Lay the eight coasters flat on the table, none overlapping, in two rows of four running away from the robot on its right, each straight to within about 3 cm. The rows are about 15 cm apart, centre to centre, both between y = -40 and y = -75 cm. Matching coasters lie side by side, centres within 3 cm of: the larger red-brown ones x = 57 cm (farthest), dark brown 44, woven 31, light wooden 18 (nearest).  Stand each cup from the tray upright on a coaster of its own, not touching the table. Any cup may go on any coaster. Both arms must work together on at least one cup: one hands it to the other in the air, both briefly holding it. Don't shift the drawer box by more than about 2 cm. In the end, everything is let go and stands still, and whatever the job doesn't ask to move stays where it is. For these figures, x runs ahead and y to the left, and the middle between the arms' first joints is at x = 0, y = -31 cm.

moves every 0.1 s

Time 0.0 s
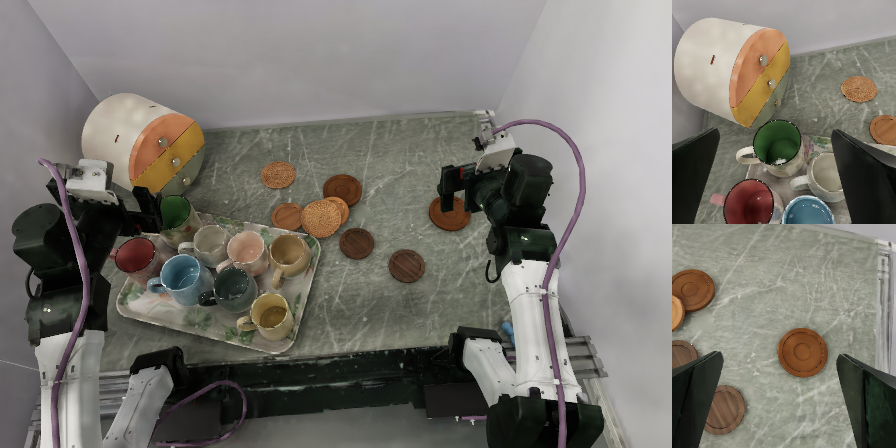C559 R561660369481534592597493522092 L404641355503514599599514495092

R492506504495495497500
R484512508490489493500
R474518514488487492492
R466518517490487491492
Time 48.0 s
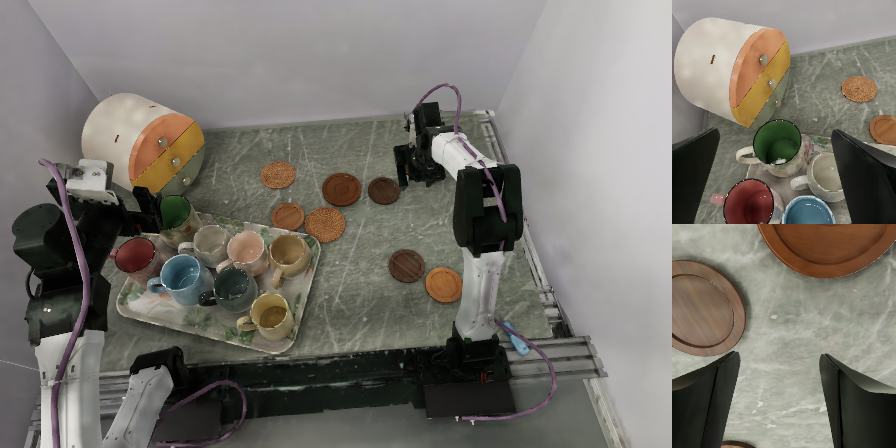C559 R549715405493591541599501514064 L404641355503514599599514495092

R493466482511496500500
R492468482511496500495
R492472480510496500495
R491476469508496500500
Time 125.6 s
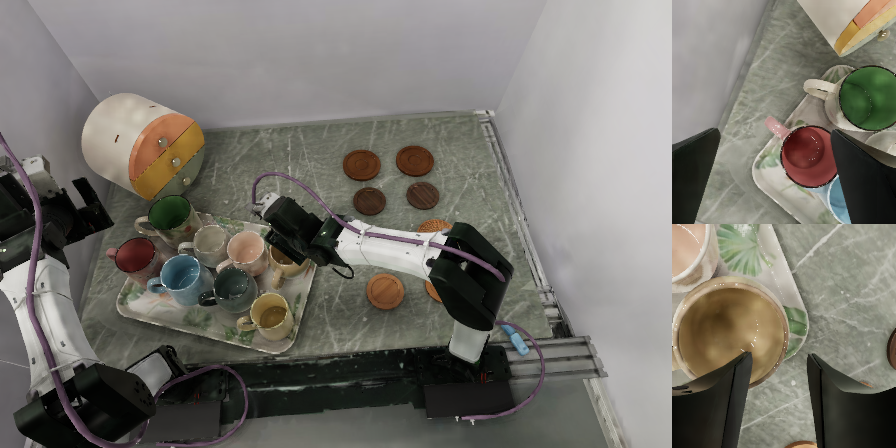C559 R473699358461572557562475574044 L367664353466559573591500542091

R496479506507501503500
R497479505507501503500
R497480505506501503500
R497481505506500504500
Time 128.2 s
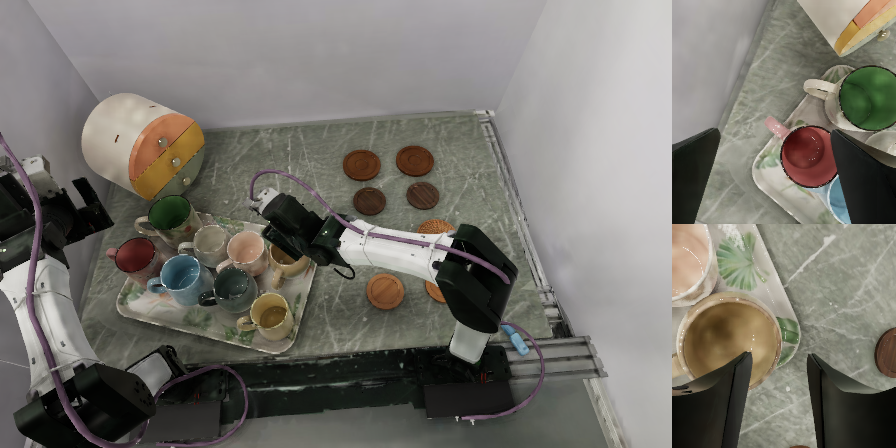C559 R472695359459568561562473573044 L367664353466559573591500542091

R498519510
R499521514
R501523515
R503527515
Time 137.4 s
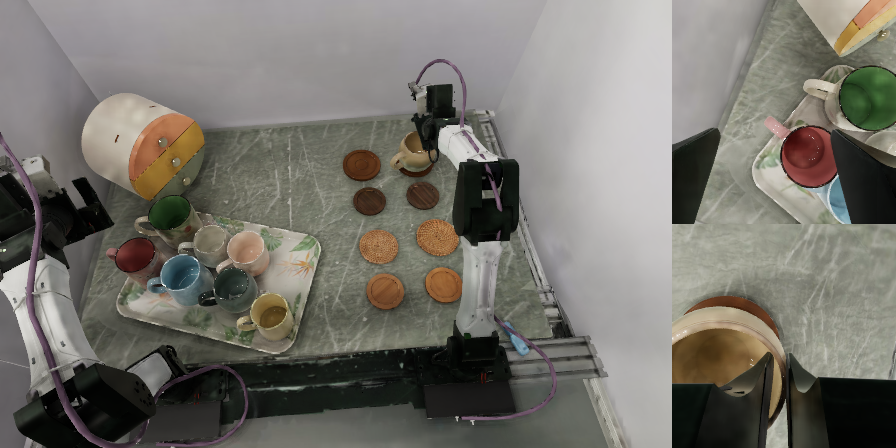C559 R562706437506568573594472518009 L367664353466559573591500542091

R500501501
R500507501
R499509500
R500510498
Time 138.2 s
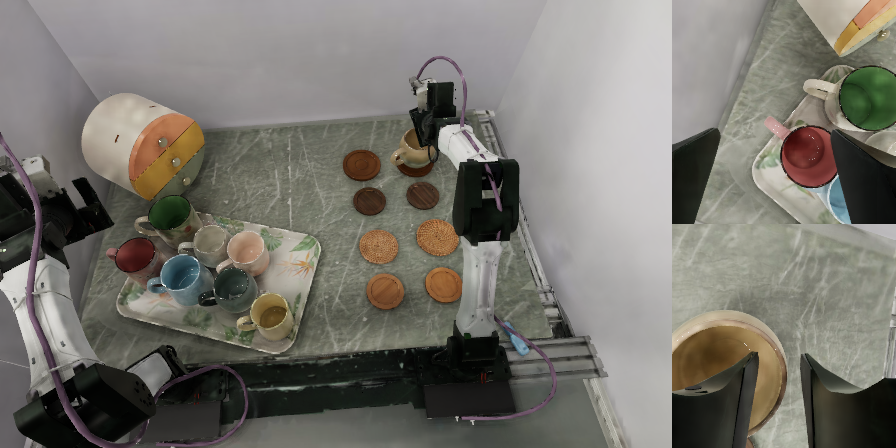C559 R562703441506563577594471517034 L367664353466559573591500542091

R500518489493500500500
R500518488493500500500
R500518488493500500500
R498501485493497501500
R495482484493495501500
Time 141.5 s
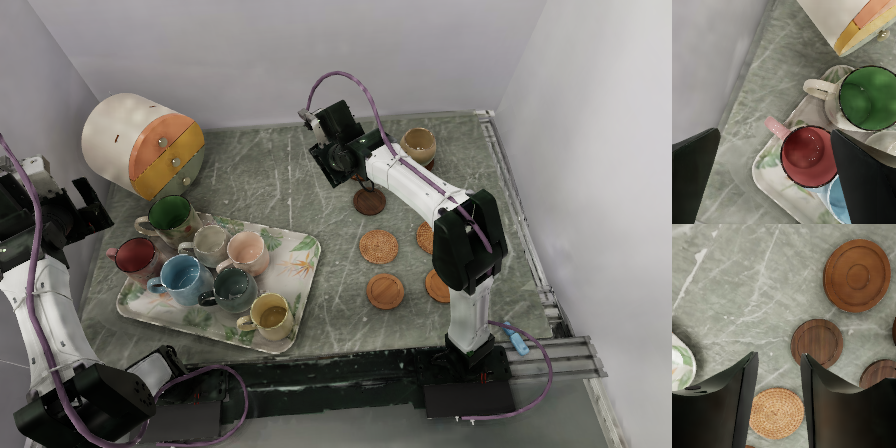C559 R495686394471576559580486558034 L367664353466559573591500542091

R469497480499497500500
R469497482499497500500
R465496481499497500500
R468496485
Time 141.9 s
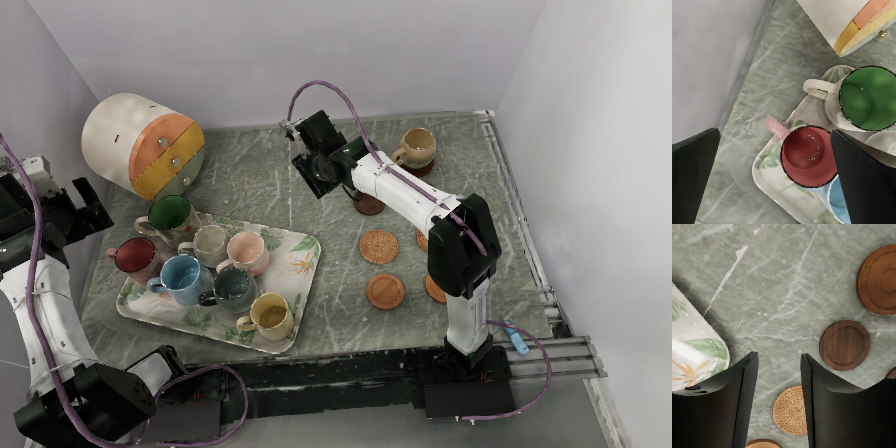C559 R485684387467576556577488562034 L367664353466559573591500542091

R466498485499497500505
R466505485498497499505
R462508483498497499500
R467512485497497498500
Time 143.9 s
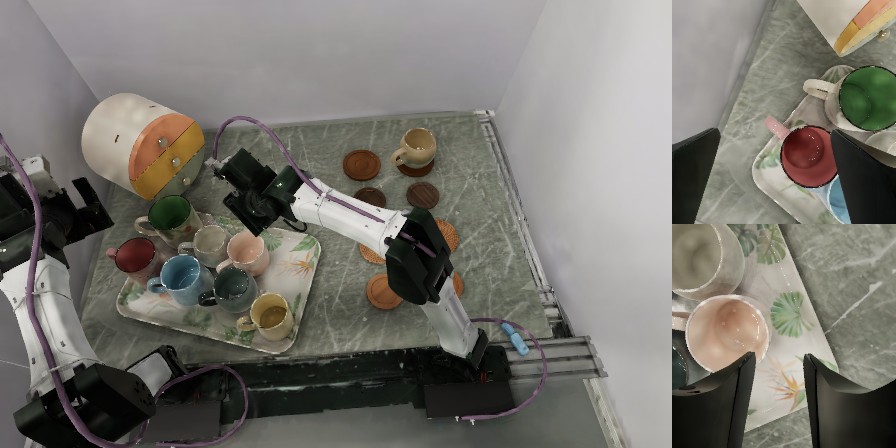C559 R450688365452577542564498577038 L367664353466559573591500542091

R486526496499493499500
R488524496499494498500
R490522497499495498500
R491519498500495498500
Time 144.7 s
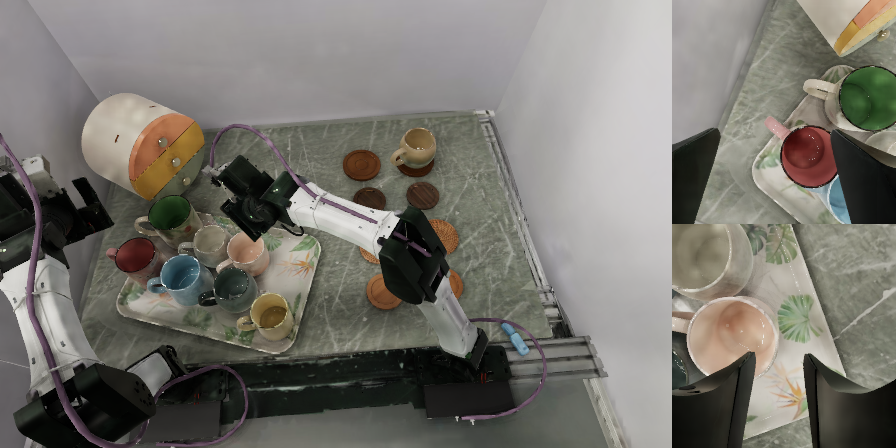C559 R448693364451578539561498580038 L367664353466559573591500542091

R495509500
R497501501
R499498501
hold
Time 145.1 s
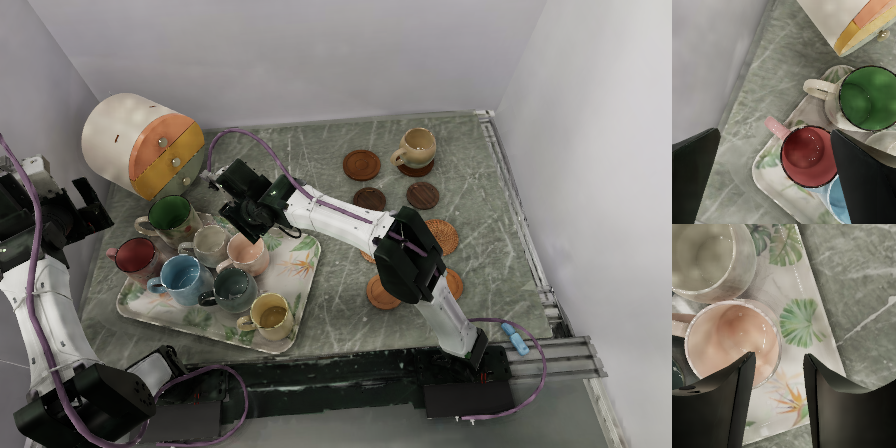C559 R447695364450578538559498581038 L367664353466559573591500542091

hold
hold
hold
hold
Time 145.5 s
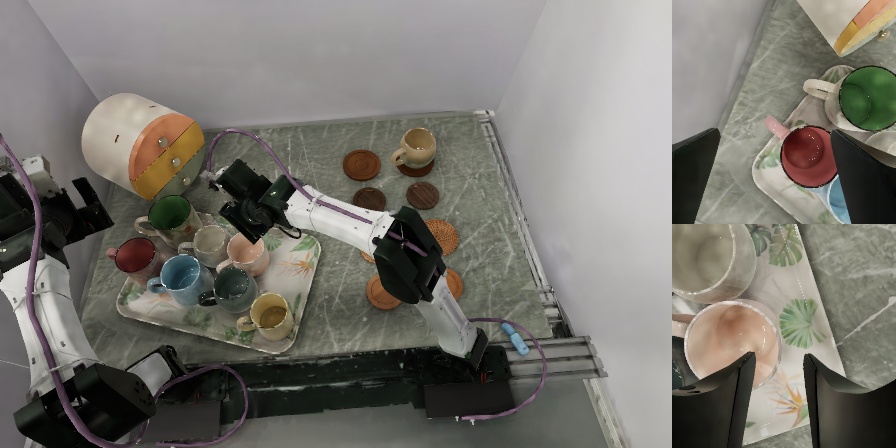C559 R447695364450578538559498581038 L367664353466559573591500542091

hold
R501498500
R501498500
R501498500
R501498500
R501498500
R501498500
R501498500
R501498500
R501498500
R500504501
R499510501499501500500
R497518502
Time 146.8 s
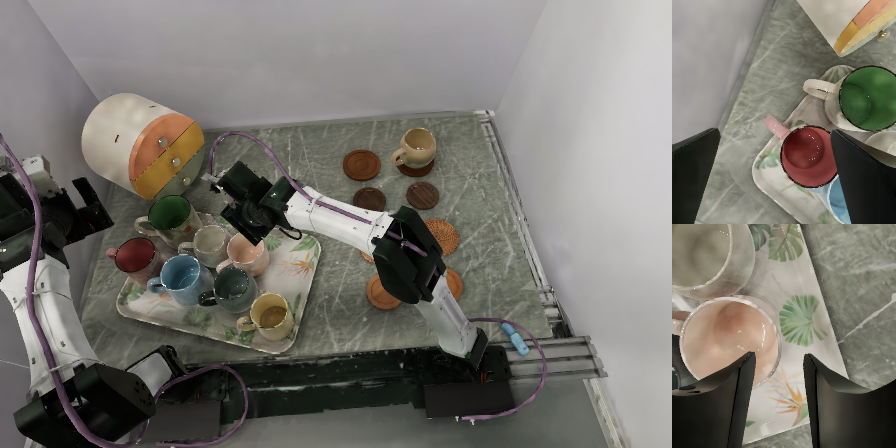C559 R447697364451579538559497581039 L367664353466559573591500542091

R495523505
R493529507
R492533508
R491537509
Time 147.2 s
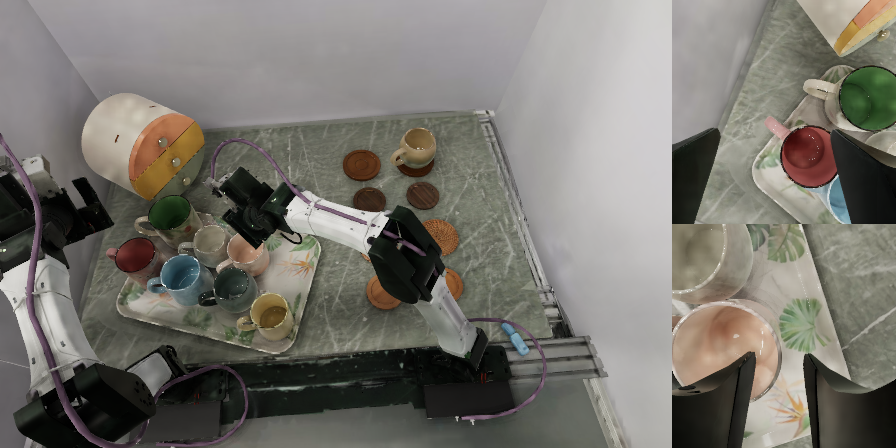C559 R446702364451578538559498581039 L367664353466559573591500542091

R491540509
R493532507
R494522505
R495512504501501501462
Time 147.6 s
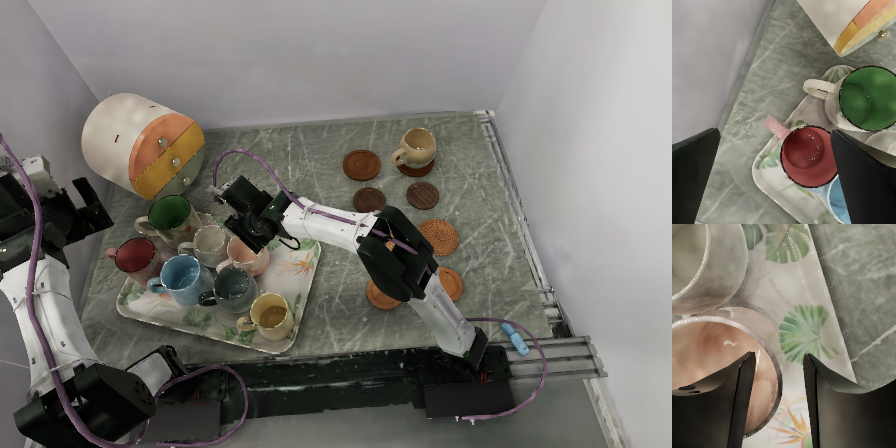C559 R445709365451579538559497581032 L367664353466559573591500542091

R496508504501501501462
R497509504500501500474
R499509503500501500494
R499509503500501500494
R499509502500500499494
R500491501
R500473500
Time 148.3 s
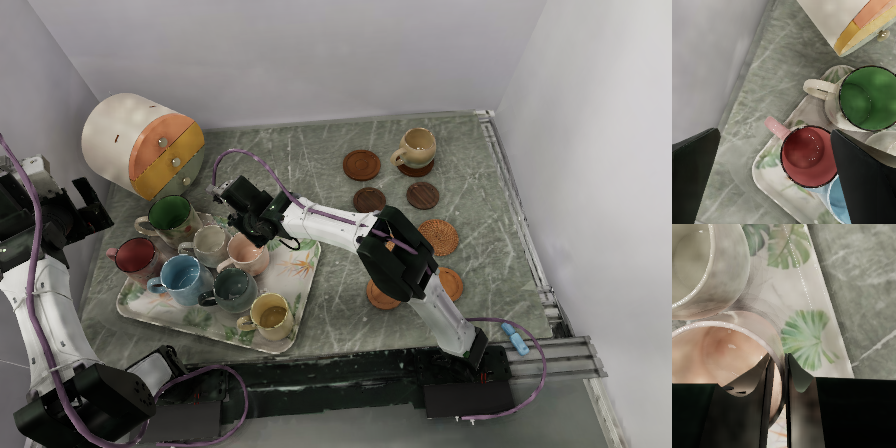C559 R444708365450578538559498581007 L367664353466559573591500542091

R501455499500501499494
R503438498
R514423502501507502494
R524416506502513503494
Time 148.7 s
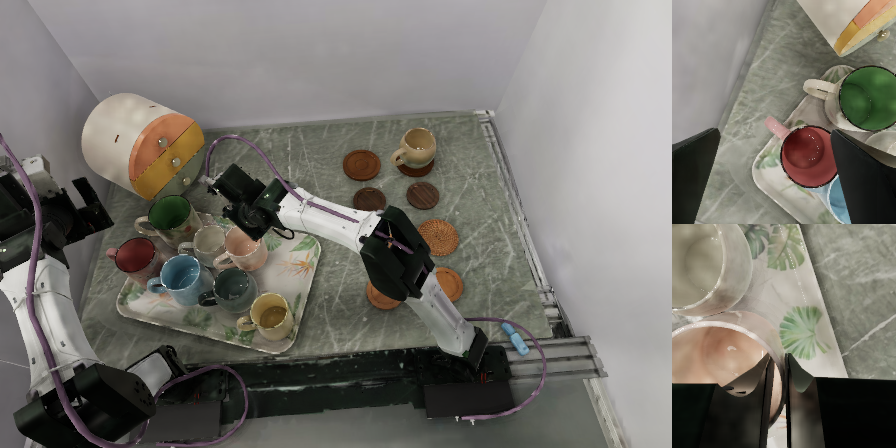C559 R444701366453580537559497581007 L367664353466559573591500542091

R525433505501513503494
R537443507502512502494
R544448511503510504494
R551447514504510505494
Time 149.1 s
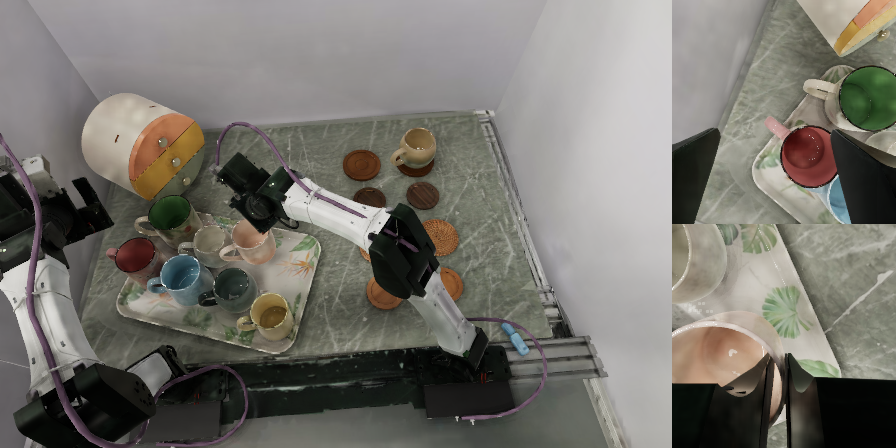C559 R453697368460583539567497574007 L367664353466559573591500542091

R543447512505508506494
R539449513507507507494
R538455511507506507494
R544461511506506506494
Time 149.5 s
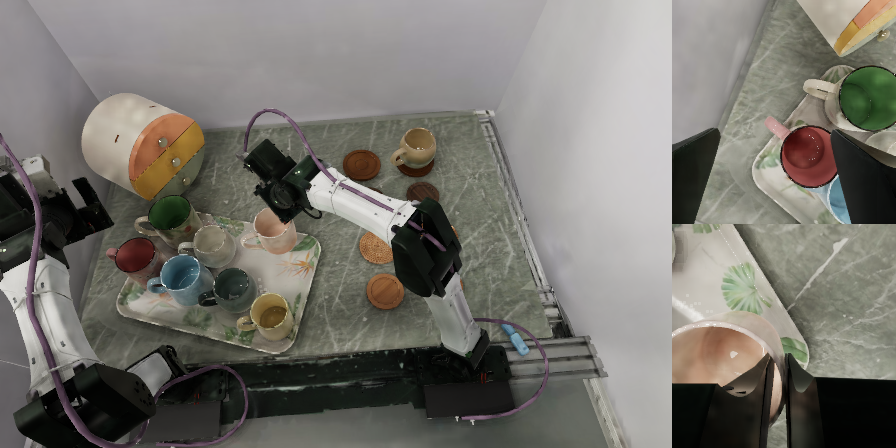C559 R466694372465584542573497568007 L367664353466559573591500542091

R533460510507504507494
R533458516508504508494
R533457516509504509494
R538459516509504508494
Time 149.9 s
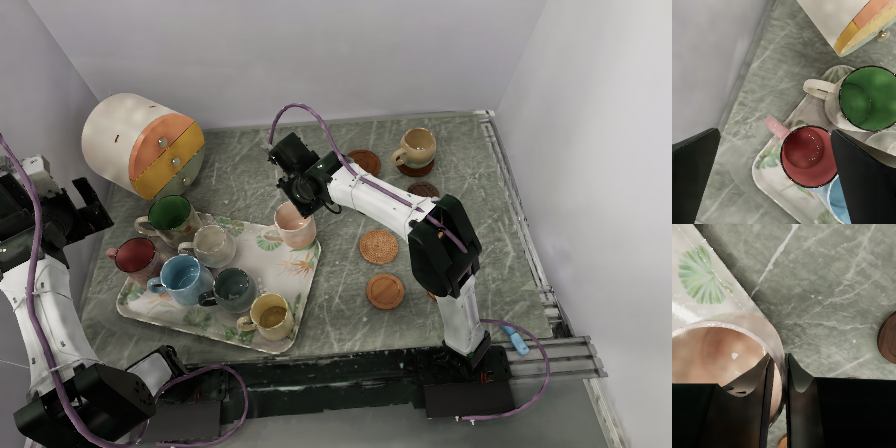C559 R478695376469584544578496562007 L367664353466559573591500542091

R531459513508502508494
R531459514509502508494
R531461514509502508494
R536464513508502507494
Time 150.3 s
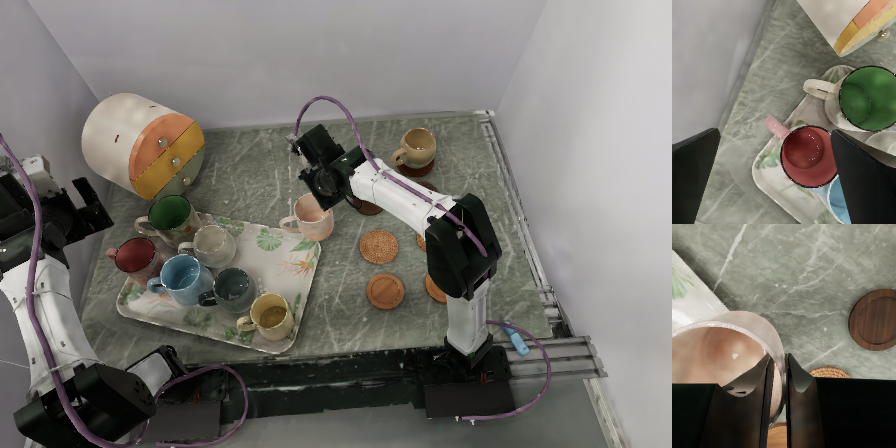C559 R490694380471584546582497557007 L367664353466559573591500542091

R530464511508502506494
R531463514509502506494
R531464513509502506494
R536465513508502506494
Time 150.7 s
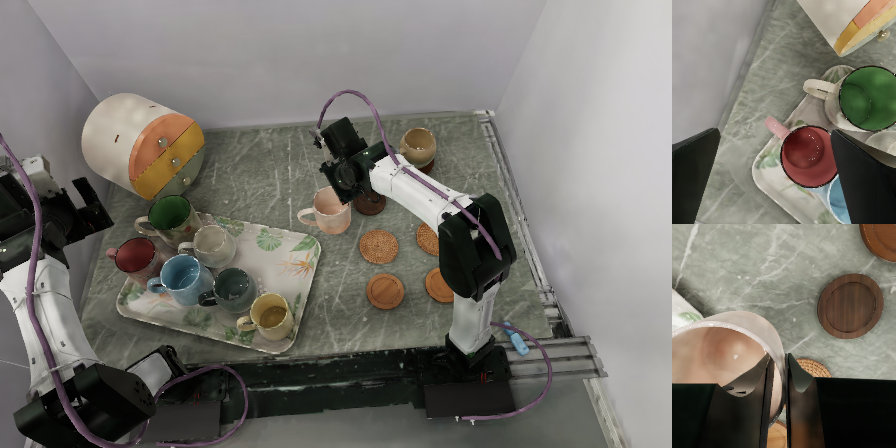C559 R501694385473584548585497552007 L367664353466559573591500542091

R530465511508501506494
R532465513509502506494
R532466512509501505494
R536467513509501505494
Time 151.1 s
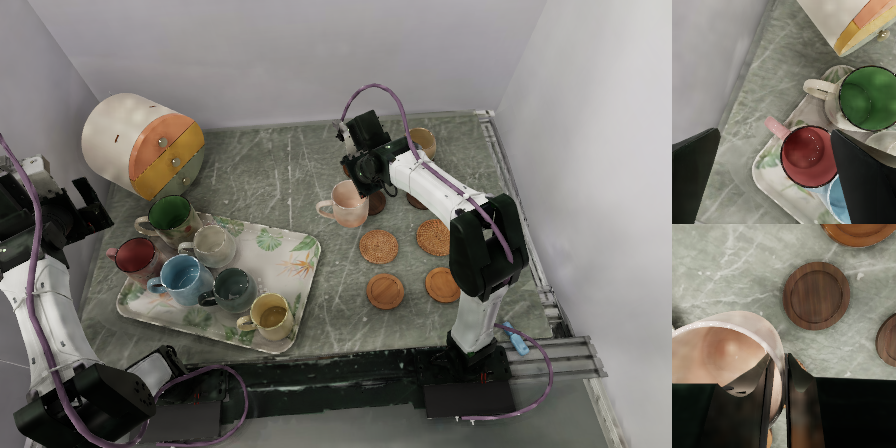C559 R512694389476584549588498547007 L367664353466559573591500542091

R529466511509501505494
R531467513509501505494
R531467513509501504494
R535468514509501505494
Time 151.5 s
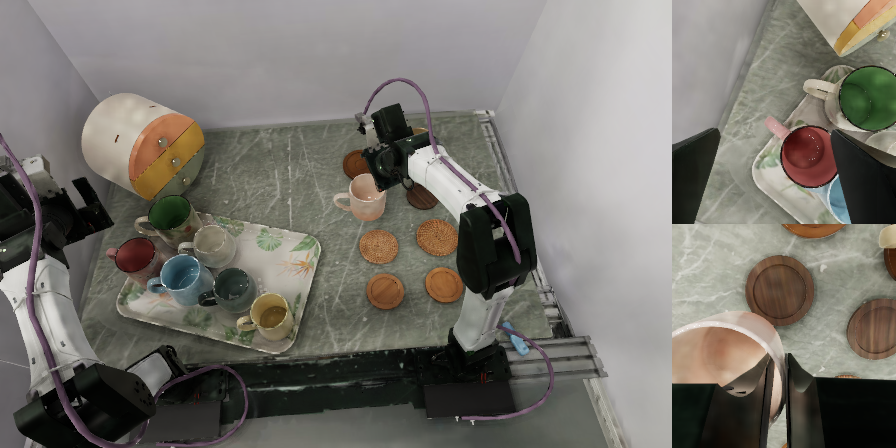C559 R524695393478583551591498542007 L367664353466559573591500542091

R529468511509501504494
R531469511509501503494
R531469511509501503494
R535469513509501503494
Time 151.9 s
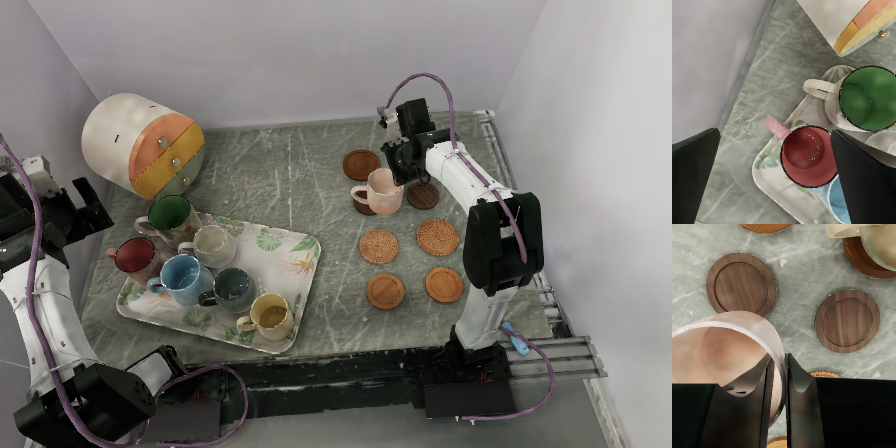C559 R535695397481583552593498537007 L367664353466559573591500542091

R528470512509500503494
R531471514509501503494
R530472515509501503494
R534473518508501503494
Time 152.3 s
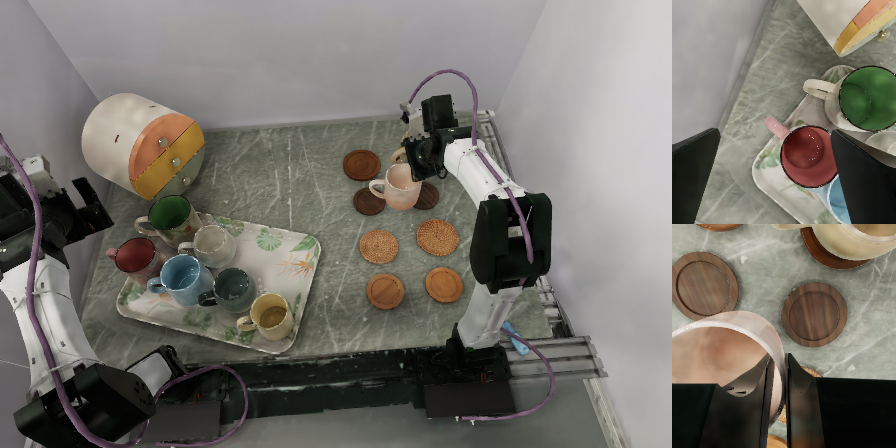C559 R547694399483583554595498532007 L367664353466559573591500542091

R526474517508500502494
R529477520508501501494
R529481519508502501494
R533483520507503502494
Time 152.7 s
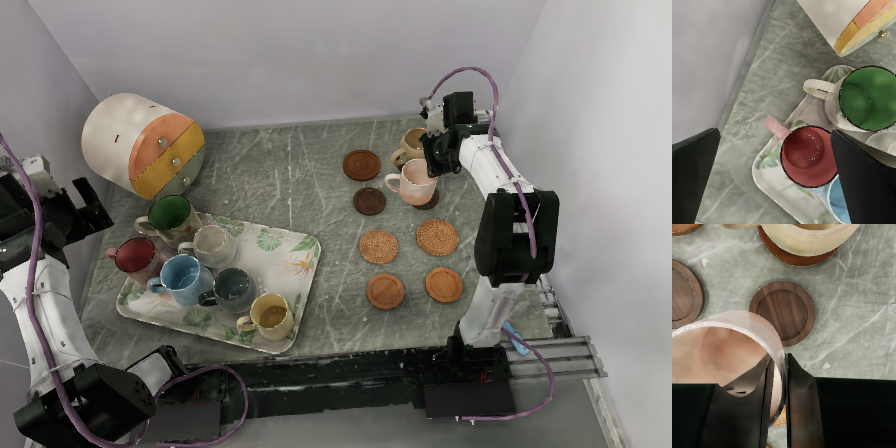C559 R557696402487583555596498526007 L367664353466559573591500542091

R527491520508505502494
R520496518509506501494
R508498515509505501494
R502500511508504501494
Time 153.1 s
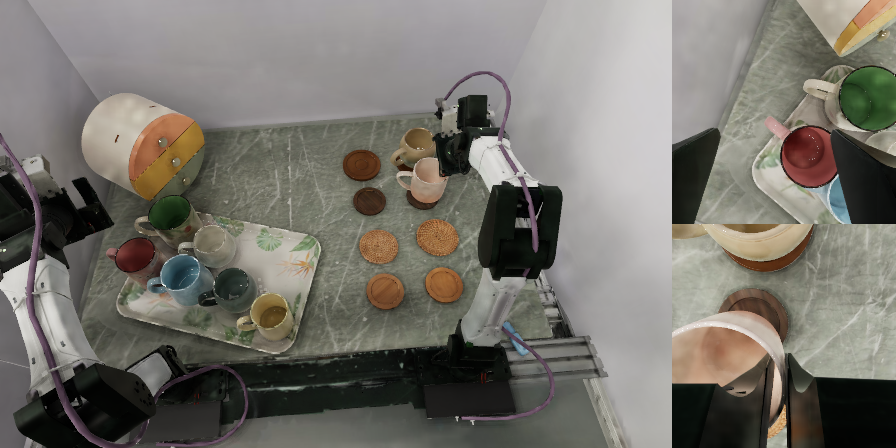C559 R565700405490581557598498520007 L367664353466559573591500542091

R501501509506503501494
R500498509506502501494
R500495509506501500494
R499493508506501500494
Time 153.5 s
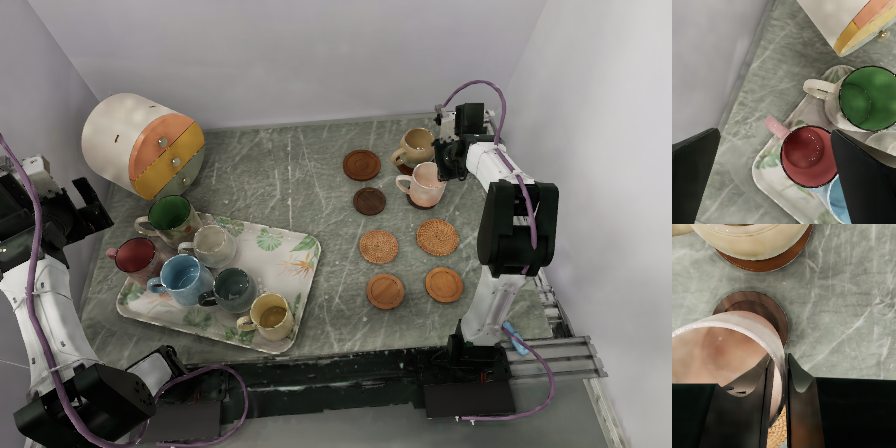C559 R565705406491581558598498518007 L367664353466559573591500542091

R499492507506501500494
R499493507506501501494
R498494506505500501494
R498492507505500501494
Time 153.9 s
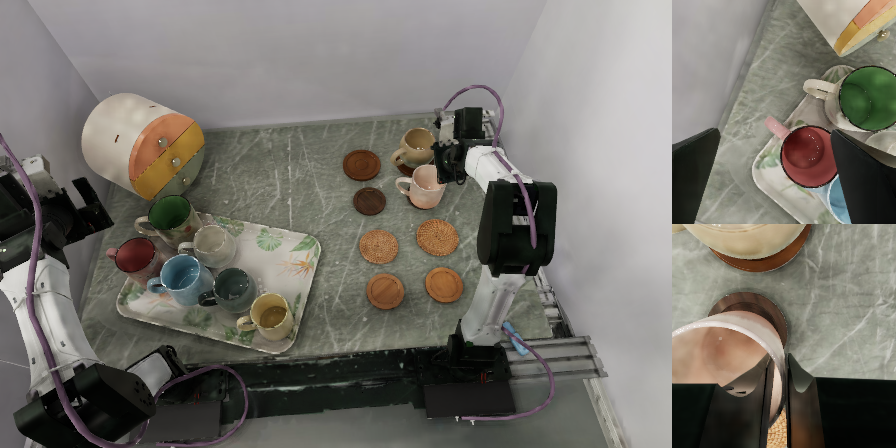C559 R565707406492581558598498517007 L367664353466559573591500542091

R498488507505500501494
R498485507505500501494
R498484506505500501494
R498484506505500501494
R498484506505500501494
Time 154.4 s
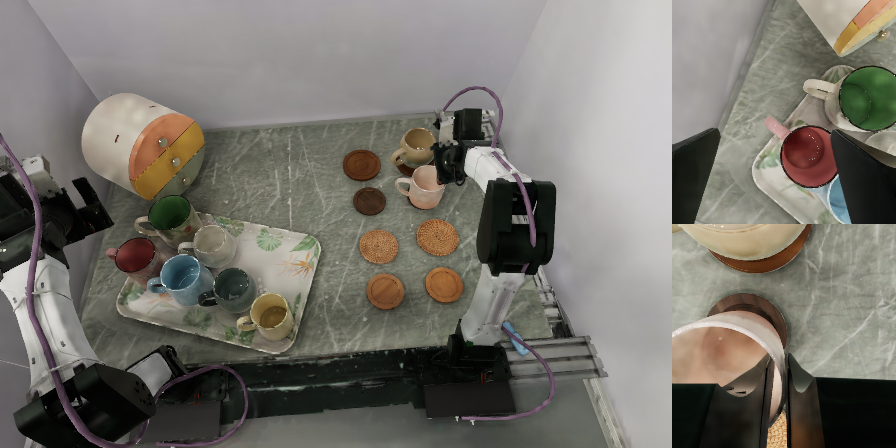C559 R565708406492581558598498517007 L367664353466559573591500542091

R498485506505500501494
R498485505504500501494
R498486504504500501494
R498487503504499500494
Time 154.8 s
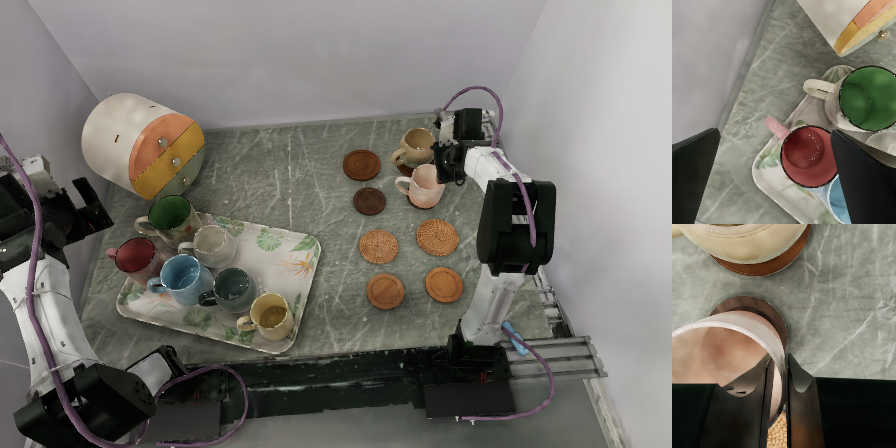C559 R565708407492580559599498516007 L367664353466559573591500542091

R499487503504499500494
R498487503503499500494
R499490503
R499494502
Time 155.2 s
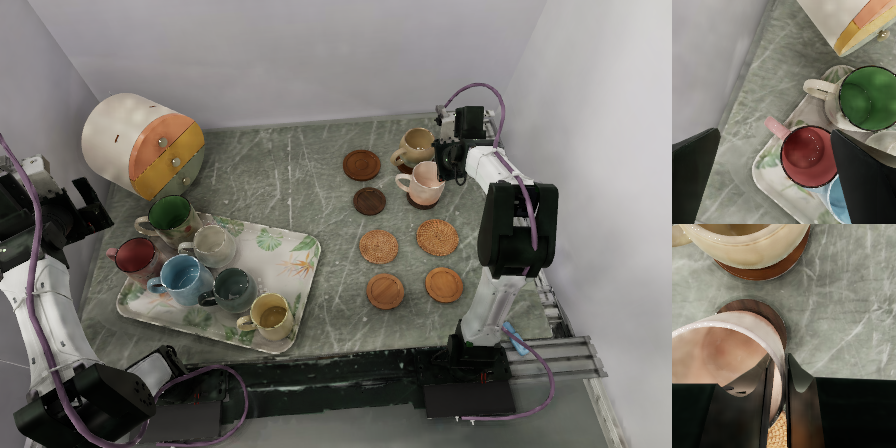C559 R565705407491579561599498517007 L367664353466559573591500542091

R499497501
R500498501
hold
hold
hold
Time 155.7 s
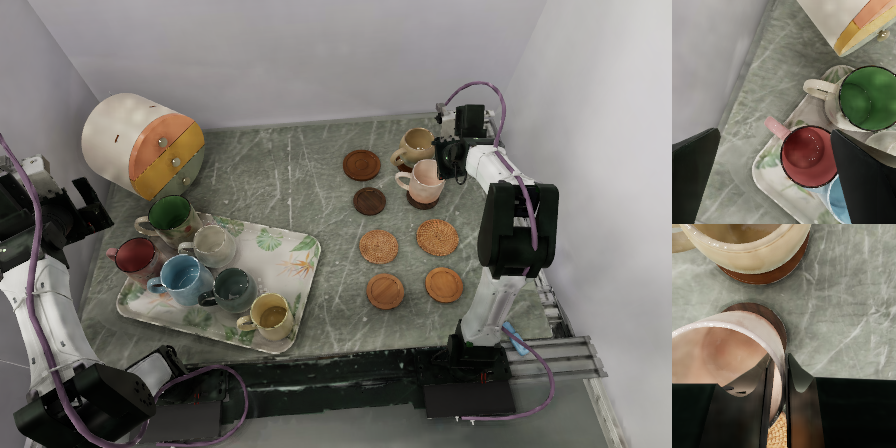C559 R565704408491578562599498517007 L367664353466559573591500542091

R500502499
R500503498
R499503498
R499508498
R500514498
R500513499
R500513498
R499513498499500500528
R500513498499500500528
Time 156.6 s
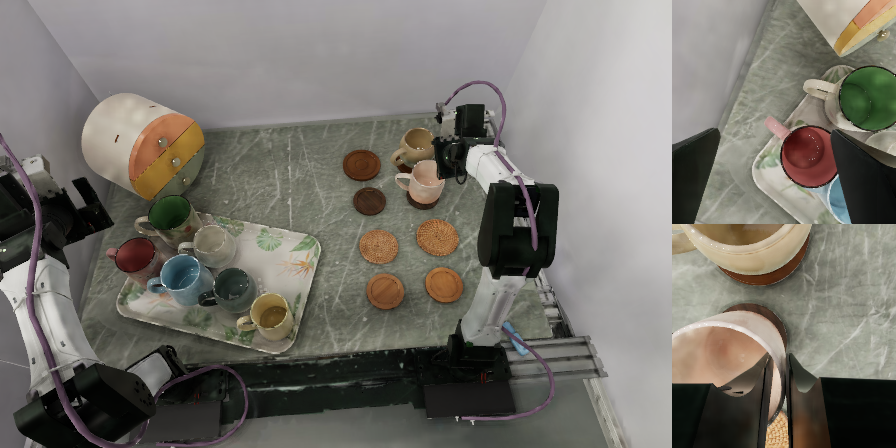C559 R565704408491577563599498517021 L367664353466559573591500542091

R500513498499500500525
R500515495
R500516493496501500500
R501516492496501500500
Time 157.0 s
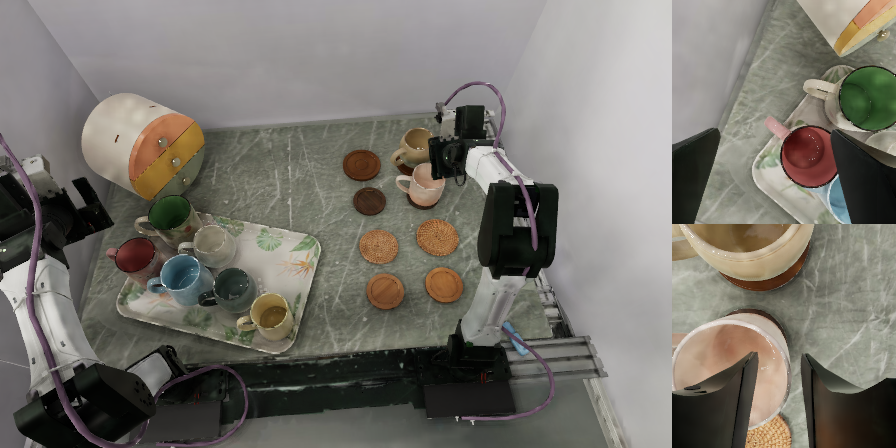C559 R564704409490576564598498517034 L367664353466559573591500542091

R501512494497501500500
R501493494497497499500
R501473494497494498500
R501455493497491498500
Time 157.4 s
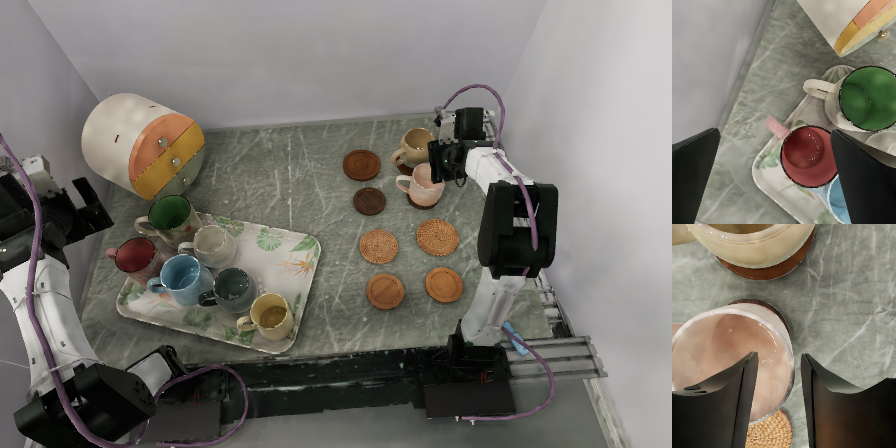C559 R564704407489579561598498519034 L367664353466559573591500542091

R501439493498489498500
R487439482498488498500
R472446469496487498500
R463466460494488499500
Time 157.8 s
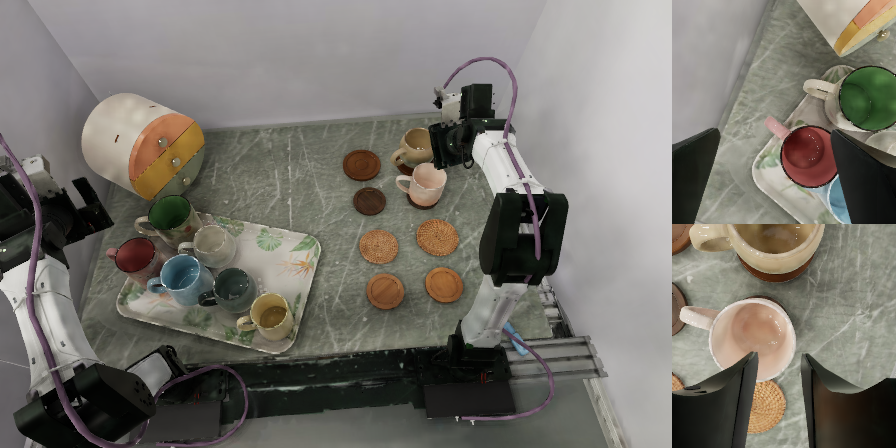C559 R561688405485578561596496528034 L367664353466559573591500542091

R456480459494488499500
R458490462494489499500
R473499468494493499500
R475502469494494498500
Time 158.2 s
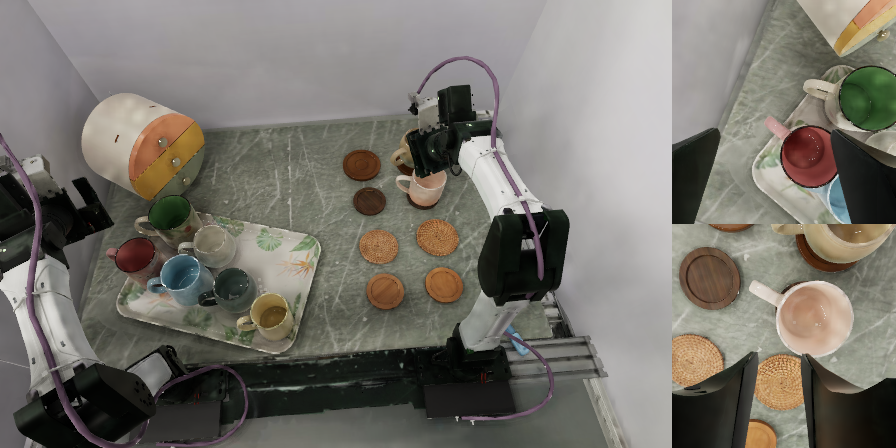C559 R548684396478579557592497540034 L367664353466559573591500542091

R475502469495495498500
R469501466495494498500
R475498472496495498500
R476497473497496498500
